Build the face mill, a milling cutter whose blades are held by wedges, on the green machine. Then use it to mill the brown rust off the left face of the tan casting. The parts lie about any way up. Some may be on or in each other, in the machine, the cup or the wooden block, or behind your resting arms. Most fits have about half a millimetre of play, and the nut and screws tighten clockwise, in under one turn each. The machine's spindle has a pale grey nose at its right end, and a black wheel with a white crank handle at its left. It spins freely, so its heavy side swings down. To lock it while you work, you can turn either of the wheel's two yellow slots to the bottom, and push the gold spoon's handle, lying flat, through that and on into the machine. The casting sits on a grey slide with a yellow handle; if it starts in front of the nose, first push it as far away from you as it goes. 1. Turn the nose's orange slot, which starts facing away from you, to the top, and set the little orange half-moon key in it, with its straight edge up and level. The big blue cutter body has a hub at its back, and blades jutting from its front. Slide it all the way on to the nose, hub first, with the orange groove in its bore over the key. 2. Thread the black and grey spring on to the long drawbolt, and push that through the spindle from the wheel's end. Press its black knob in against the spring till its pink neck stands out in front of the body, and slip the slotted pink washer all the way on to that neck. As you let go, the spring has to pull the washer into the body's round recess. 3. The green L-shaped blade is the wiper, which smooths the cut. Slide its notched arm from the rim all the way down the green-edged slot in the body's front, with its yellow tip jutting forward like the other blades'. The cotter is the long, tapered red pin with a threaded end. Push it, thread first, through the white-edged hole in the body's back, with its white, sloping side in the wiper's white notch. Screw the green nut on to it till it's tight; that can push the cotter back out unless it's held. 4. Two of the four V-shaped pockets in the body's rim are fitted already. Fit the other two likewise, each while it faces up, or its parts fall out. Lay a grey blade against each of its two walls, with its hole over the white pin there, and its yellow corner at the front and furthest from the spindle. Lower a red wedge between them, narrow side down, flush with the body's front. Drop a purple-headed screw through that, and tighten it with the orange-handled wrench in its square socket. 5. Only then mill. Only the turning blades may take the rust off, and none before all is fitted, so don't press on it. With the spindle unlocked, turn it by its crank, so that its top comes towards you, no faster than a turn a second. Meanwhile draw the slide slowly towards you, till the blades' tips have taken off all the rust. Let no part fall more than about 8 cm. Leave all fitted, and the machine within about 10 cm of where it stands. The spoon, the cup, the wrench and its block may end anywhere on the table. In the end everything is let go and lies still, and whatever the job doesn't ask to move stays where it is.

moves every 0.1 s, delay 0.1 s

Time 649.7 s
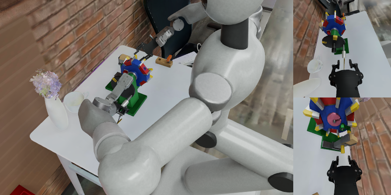C547 R487716524422550461438429533039e600634537 L472705431518568571586524455040e487624319

done
